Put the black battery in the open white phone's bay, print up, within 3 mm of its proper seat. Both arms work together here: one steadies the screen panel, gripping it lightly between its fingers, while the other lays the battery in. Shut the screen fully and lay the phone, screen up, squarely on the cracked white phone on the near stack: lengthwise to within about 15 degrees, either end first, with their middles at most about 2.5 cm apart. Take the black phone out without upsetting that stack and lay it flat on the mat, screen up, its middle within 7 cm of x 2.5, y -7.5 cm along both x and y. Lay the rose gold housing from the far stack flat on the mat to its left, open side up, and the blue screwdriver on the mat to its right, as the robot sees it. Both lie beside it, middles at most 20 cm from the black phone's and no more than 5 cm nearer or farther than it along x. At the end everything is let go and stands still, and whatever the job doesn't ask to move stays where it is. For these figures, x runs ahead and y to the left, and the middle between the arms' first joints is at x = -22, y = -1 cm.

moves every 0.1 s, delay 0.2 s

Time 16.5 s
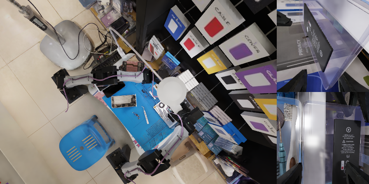C587 R562786244494589546573472563052 L563791266580537453468593517037

R515486518512500497500 L499502500
R512485516511500497500 L499503500
R510485515510500497500 L499503500
R510485514509500497500 L499503500
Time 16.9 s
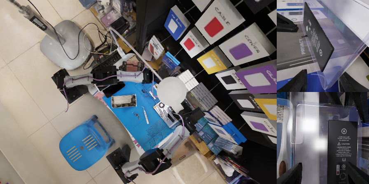C587 R564787246494586550573470561052 L563790266581536453468593517037

R510486513509500497500 L499503500
R509486513509500498500 L499503500
R509487512507501498500 L499503500
R507490508505501498500 L499503500
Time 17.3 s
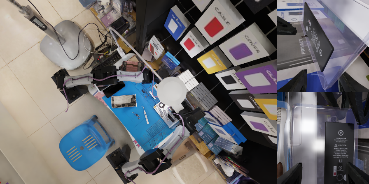C587 R564786247494585552572468561052 L563790266581536453468593517037

R504494505503501499500 L499503500
L499502500
L499502500
R499501498 L499502499
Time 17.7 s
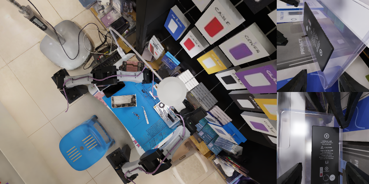C587 R567783250496582557571462559052 L563790267580536453468593517037

R499501498 L499502499
R499501498 L499502500
R499501498 L499502500
R499501498 L499502499
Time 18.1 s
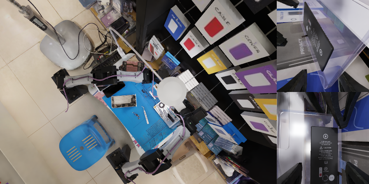C587 R567783250496582557572462558052 L563790267580537453468593517037

R499501498 L499502500
R499501498 L499502499
R499501499
R499501499
hold
R499501499
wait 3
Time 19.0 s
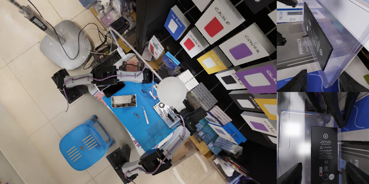C587 R567783250496582557572463558052 L563791267580537453467593517037

hold
R499502499
R498505499501500499500
R498506499
R500504501502501497500
R503499503503501495500
R504497504504501495500
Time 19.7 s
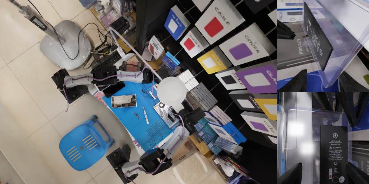C587 R565787248494583556573465559052 L563791267580537453467593517037

R505495505504501495500
R505494505504501495500
R504496505503500496500
R503498504502500496500
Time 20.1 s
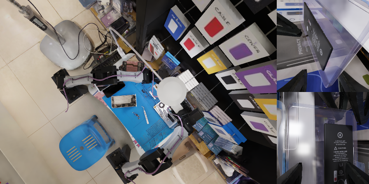C587 R564789248496582557573464558052 L562791267580537453467593517037

R500500500500500500500
R500500500
hold
hold
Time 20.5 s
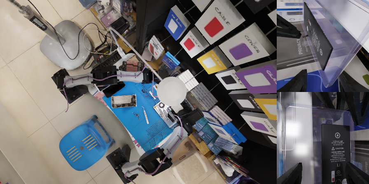C587 R565789249497581558572462557052 L562791267580537453467593517037

R501499501500500499500 L501496501500502497500
R502498502501500497500 L501494501500503494500
R502497502 L501491501500504491500
R502497502 L501488501500505489500
R502496502 L501487501500506489500
R502496502 L502486502500506489500
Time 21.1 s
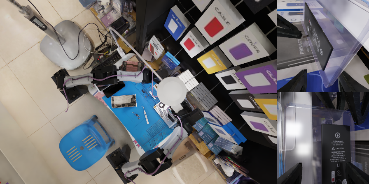C587 R565789249497581558572461557052 L562790267581535452469594517037

R502496502 L502486502500506488500
R502496502 L502487502500506488500
R501496502 L501488501500504489500
R501497501 L500490501500503489500
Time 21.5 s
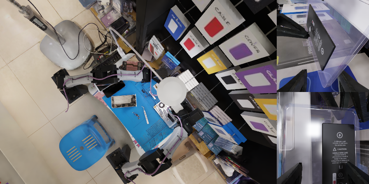C587 R565788249497581559572461557052 L563787267581529449477596517037

R501498501 L499492500500503490500
R501497501 L499491500499503491500
R500497501 L499493500499502493500
R501497501 L499494500499502494500
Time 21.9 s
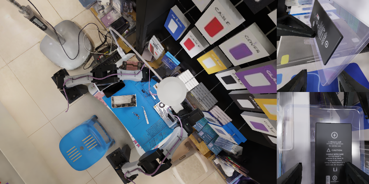C587 R565788249498581559572460557052 L563784267582523447484597518037

R501498501 L500495500499502495500
R501498501 L500495499499502496500
R501498501 L500495499499502496500
R501499501 L500495499499502496500
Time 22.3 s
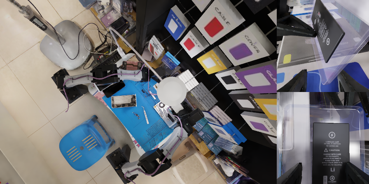C587 R565787249498581559572460557052 L562784267582521447486597518037

R501500501 L501497500499502497500
R502501501 L501500500500502499500
R502503501 L502503500501501501500
R502503501 L503506500501501503500
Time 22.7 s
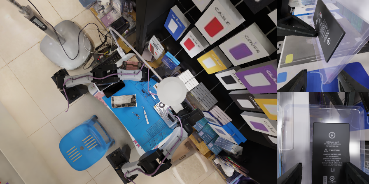C587 R565787249498581559572460557052 L562783267582520447487598517037

R502504501 L503508500501500505500
R502505500 L504510500501499506500
R502505500 L503510499502499505500
R502505500 L503510500502499504500
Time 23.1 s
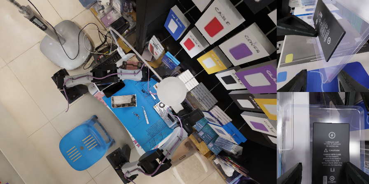C587 R565787249498581559572460557052 L562783267582521446486598517037

R502505500 L502510500502499504500
R502505500 L502510500502499503500
R502505500 L502510500502499503500
R502505500 L502509500502499503500
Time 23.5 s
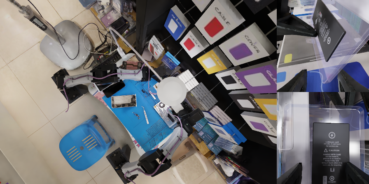C587 R565787249498581559572460557052 L563783267581522446485597517037

R501504500 L502509500501499503500
R501504500 L502508501
R501504500 L501508501
R500504499 L500508501
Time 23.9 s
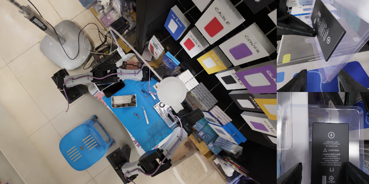C587 R566787249499580559572459557052 L563784268581524446484597518037

R500504499 L499508501
R500504500 L499508501
R500503500 L499507501
R500503500 L499505500
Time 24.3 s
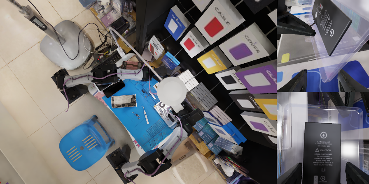C587 R566787249499580560571459557052 L563784268581524447483597518037

R500502500 L499504500
L499502499
hold
hold
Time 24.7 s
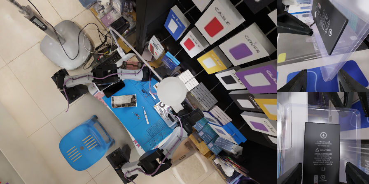C587 R566788249499580559571459557052 L563785268582525448482597518037

hold
L499502499500500501500
L499504499500499503500
L499505499500498504500
L499505499500498504500
L500503498500499503500
L500501498
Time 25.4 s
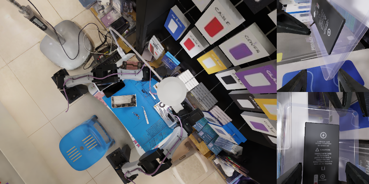C587 R566788249499581559572459557052 L563787268581527448480596518037

L500499498
R500498500 L500498497
R500498500 L501497497
R500498500 L501497497
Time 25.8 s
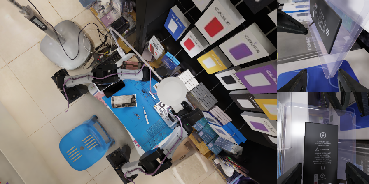C587 R566789249499581559572459557052 L563788269581528449478596518037

R500498500 L501497497
R500498500 L501497497
R500498500 L501497498
R499498500 L501496498
R499498500 L501496498
R499498500 L500496498
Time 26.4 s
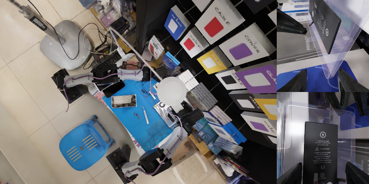C587 R566789249499581559572460557052 L563788269581529449477596518037

R499498500 L500496498
R499498500 L500496498
R499498500 L500496498
R499498501 L500496498
R499498501 L500496499
R499498500 L500496499
R499498500 L500497499
R499498500 L500497499
R499498500 L500497499
L500497499
L500497499
L500497499
L500497499
L500497499
L500497499
L500495499500501498500
L500494499500501496500
L500493500500502496500
L500493500500502496500
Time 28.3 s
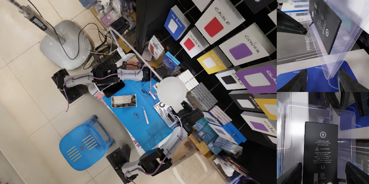C587 R566789249499581559572459557052 L563788268581529449477596518037

L499496500500502497500
L499498500
L498499501
hold
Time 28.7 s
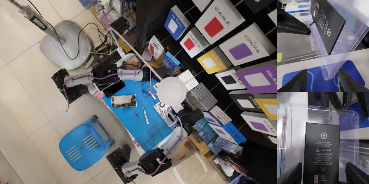C587 R566788249499581559572459557052 L564786268582526449481596518037

L498501501
L498501501
L498501501
L498502501
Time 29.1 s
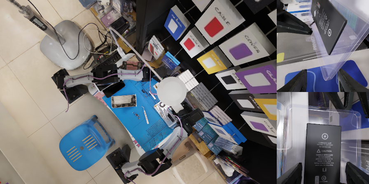C587 R566788249499581559572459557052 L564786268582525449482597518037

L498502501
L499502501
L499502501
L499502501
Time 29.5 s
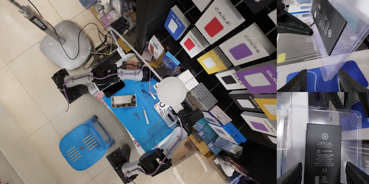C587 R566788249499580559572459557052 L563786268582524448483597518037

L500502501
L500502502
L500502502
L500502502
L500502502
L500502502
L500501502
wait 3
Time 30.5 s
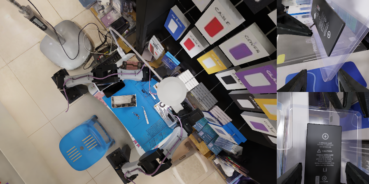C587 R566788249499581559572459557052 L563786268581525447482597518037

hold
R501501500497502504500
R502502499494503508500
R504503501492504510500
R505504503492505512500
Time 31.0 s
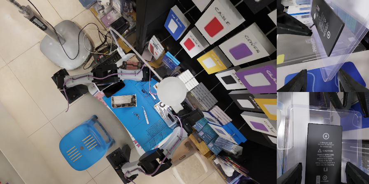C587 R565788248498582558572461557052 L563786268581525447482597518037

R501506501494505510500
R499506500496504507500
R498504500498502504500
R501502502500502503500
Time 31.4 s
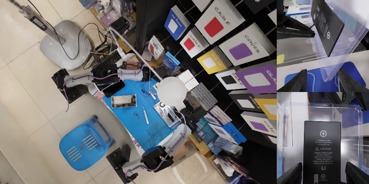C587 R567789249493585552577471557052 L563786268581525447482597518037

R503501504
R503501505
R503501505502501501495
R502501504502500500495
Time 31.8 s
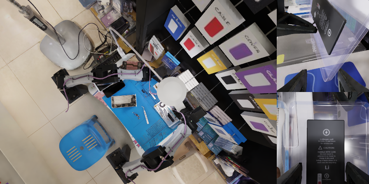C587 R566790248491586550578475557052 L563786268581525447482597518037

R502501504501500500490
R501501504501499500490
R501501503501499499490
R501501501501499499495
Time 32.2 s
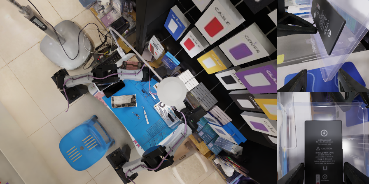C587 R566790248491586550579476556047 L563786268581525447482597518037

R500501500501499499495
R500501500501499499495
R500501500500499499505
R499502500
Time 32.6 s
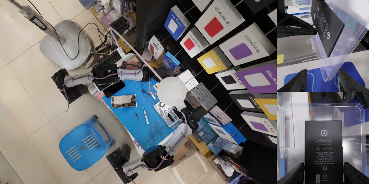C587 R566789249491586551579475556047 L563786268581525447482597518037

R499502499
R499502499
R499502499
R499502499
R499502499
hold
